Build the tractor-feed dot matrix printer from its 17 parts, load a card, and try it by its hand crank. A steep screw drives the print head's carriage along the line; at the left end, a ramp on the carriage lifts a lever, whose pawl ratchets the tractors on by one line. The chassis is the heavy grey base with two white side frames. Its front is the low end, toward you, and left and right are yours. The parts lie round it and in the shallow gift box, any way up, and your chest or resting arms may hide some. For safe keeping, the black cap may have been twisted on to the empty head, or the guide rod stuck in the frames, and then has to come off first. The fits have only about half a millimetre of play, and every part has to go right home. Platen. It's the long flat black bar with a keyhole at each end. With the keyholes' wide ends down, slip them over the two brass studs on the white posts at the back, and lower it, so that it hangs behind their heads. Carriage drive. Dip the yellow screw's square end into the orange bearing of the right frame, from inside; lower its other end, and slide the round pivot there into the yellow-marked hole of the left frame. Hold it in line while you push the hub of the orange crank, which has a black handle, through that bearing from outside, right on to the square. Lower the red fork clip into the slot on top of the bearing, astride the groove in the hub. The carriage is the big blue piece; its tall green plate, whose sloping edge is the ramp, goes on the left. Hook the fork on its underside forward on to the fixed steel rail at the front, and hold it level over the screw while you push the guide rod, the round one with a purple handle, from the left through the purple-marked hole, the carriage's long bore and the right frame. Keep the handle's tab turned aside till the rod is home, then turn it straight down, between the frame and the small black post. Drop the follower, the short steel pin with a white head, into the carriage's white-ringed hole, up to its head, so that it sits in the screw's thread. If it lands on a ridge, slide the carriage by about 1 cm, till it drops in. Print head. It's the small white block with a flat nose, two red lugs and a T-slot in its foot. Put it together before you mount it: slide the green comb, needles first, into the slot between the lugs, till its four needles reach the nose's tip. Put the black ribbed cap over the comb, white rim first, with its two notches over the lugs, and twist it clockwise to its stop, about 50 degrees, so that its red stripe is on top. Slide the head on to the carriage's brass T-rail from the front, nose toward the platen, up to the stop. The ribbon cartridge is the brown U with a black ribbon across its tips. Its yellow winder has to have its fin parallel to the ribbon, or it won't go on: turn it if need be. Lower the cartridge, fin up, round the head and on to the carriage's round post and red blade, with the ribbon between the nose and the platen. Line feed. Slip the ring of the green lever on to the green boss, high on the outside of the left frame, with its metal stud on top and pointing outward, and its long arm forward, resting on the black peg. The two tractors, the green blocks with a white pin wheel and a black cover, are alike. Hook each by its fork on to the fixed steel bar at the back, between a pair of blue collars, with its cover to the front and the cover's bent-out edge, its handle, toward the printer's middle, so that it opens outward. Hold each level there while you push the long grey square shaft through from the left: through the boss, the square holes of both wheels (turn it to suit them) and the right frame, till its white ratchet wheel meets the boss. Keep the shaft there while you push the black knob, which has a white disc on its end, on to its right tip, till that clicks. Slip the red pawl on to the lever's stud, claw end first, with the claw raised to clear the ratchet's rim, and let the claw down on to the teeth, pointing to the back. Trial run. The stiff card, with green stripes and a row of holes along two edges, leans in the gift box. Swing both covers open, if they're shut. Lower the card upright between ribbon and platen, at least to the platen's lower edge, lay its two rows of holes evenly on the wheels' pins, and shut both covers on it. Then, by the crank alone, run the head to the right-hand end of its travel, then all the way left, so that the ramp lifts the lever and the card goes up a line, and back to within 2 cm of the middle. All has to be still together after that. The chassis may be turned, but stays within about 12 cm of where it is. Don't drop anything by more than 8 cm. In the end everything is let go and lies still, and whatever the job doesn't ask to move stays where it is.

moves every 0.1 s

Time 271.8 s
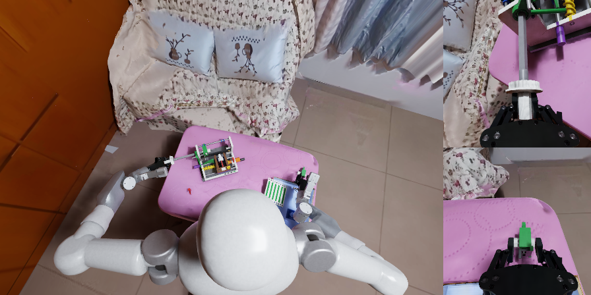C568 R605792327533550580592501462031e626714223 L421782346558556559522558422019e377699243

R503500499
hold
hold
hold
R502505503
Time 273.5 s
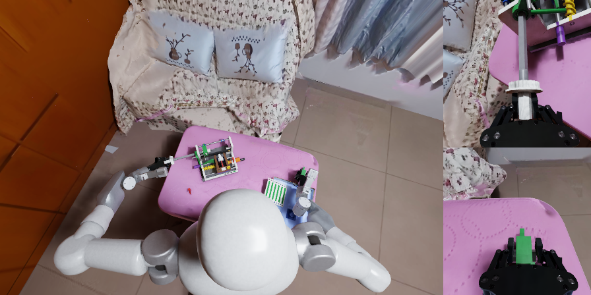C568 R610803335534549580592500461031e621725226 L421782346558556559522558422019e377699243

R500504503
R499502501
hold
R499501499500500500469
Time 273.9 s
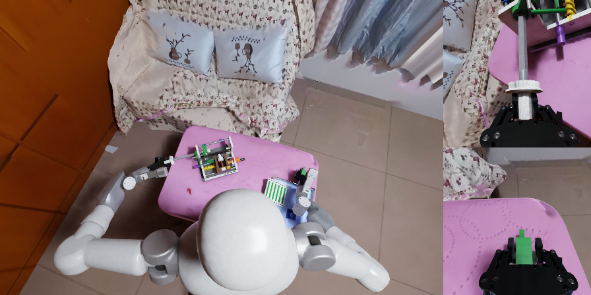C568 R610804336534549580592500461026e621725226 L421782346558556559522558422019e377699243

R499501499500500500469
R499501500500500500479
R499501500500500500479
R500501499500500500479
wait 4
R499492500
R498483500
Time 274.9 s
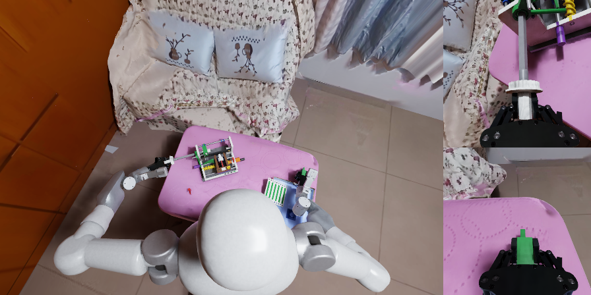C568 R610803335534549580592500461022e621725226 L421782346558556559522558422019e377699243

R488476505500498500490
R477476508500496500490
R469483510501494501490
R465490512501494501490
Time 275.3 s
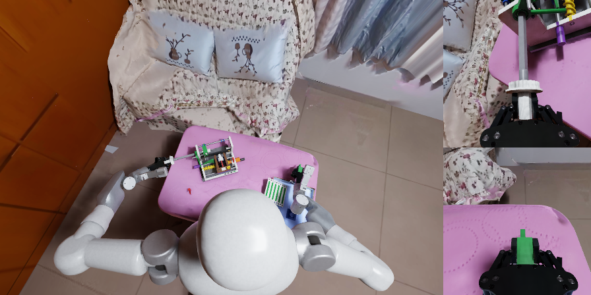C568 R601795338529550582594500467022e622723227 L421782346558556559522558422019e377699243

R463495511501494501490
R476495509501497501490
R476495508501497501490
R469494509501495500490
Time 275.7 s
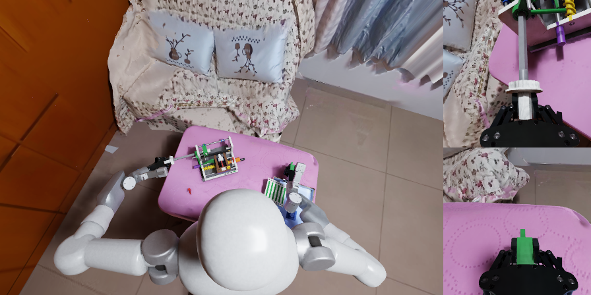C568 R590794341523549584596501473022e619728229 L421782346558556559522558422019e377699243

R462493510501494501490
R475494508501496501490e490512501
R475493507501496501490e490512501
R470493507500496501490
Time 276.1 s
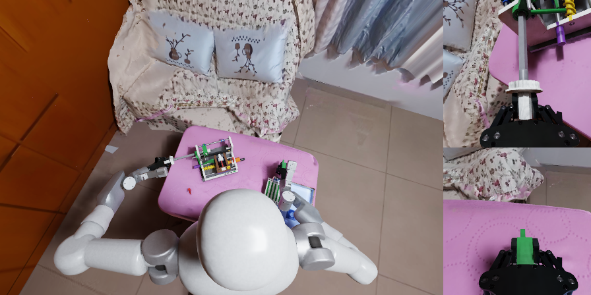C568 R578793344517550585598501479022e616733230 L421782346558556559522558422019e377699243

R463491509500495501490
R475492507501496501490
R475491506501496501490
R468491505501495500490
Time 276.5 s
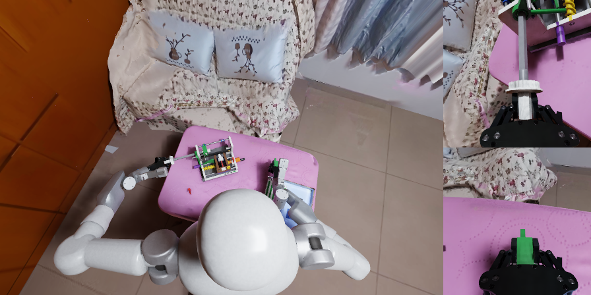C568 R567791346512550586599501486022e612737233 L421782346558556559522558422019e377699243

R462488507501494501490
R475491505501496501490
R476489505501496500490
R469489504500495500490
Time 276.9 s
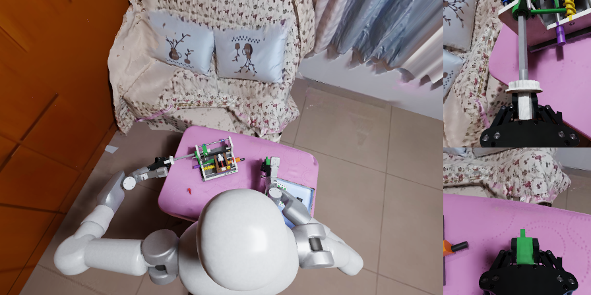C568 R555788347506550586600501493022e609741236 L421782346558556559522558422019e377699243

R463486505501494501490
R476489504501496501490
R476489503500496501490
R470487502500495500490e485511505
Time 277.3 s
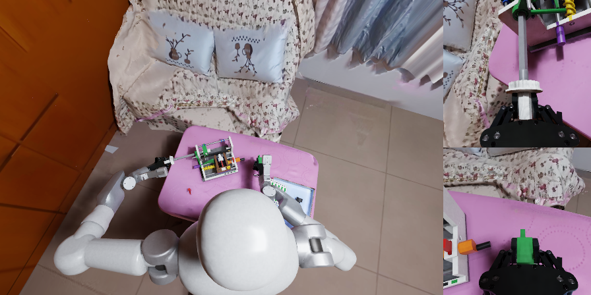C568 R544785348499550586600501500022e605744239 L421782346558556559522558422019e377699243

R463484502501494501490e482512507
R475489502501496501490
R475488503501495501490
R470486503500494500490
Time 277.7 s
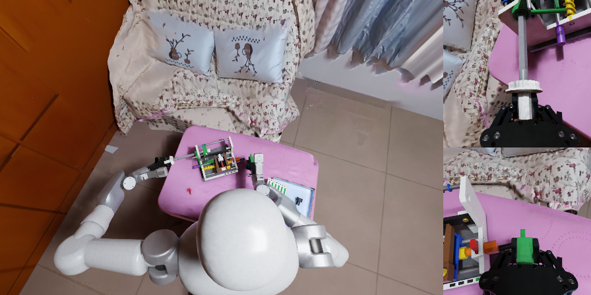C568 R532781349493551586600502507022e599747242 L421782346558556559522558422019e377699243

R463483502500494501490
R476487502501496501490
R476488504501496500490
R470487505501495499490
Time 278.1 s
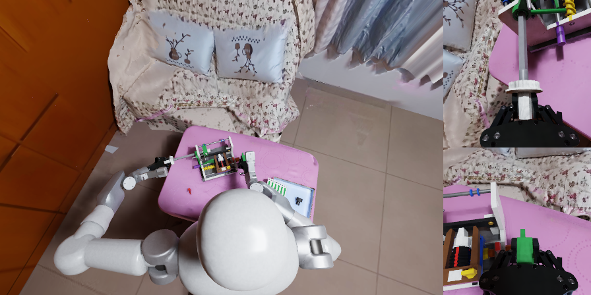C568 R523778349488551585599502513022e595750246 L421782346558556559522558422019e377699243

R463484506501494501490
R477488504501496501490
R478491509501497500490
R472493515501496499490
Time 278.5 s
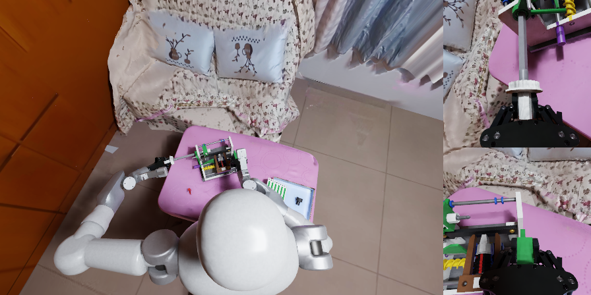C568 R510774352482551584598502520022e588753252 L421782346558556559522558422019e377699243

R468490518502495500490
R480492512501497500490e483503511
R487497513501498499490e485502508
R488501516
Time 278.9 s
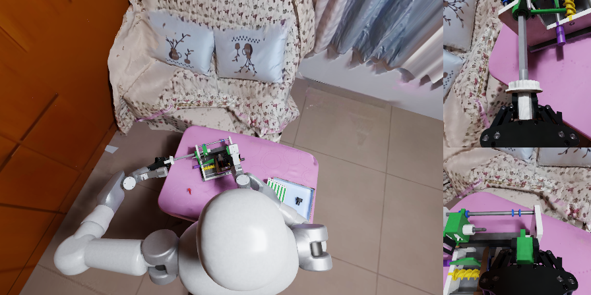C568 R502773357478550584597501525022e581754257 L421782346558556559522558422019e377699243

R489501516
R491500513501499500490
R492500511
R495499509
